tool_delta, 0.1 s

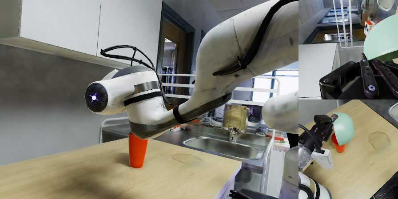R -29 31 791, 27 2 96, -8 100 0, 7. Camera 307, 0 4 100, 100 -8 0

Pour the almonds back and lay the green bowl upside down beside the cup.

R488506500505501491493
